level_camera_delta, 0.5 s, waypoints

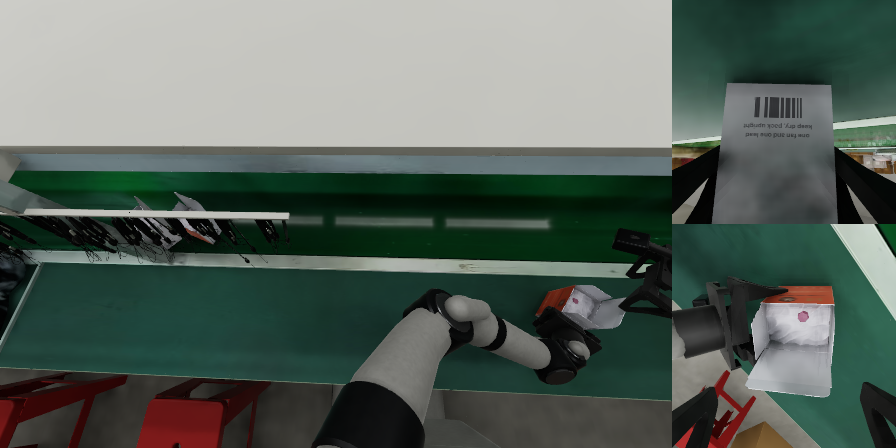R 568 566 97, -14 98 -15, 65 21 73, 89. L 544 745 57, 49 68 55, -74 0 67, 64. Camera 794, -4 91 41, 100 4 0

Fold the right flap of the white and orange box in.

R499558501500499499500 L500500499500500500496
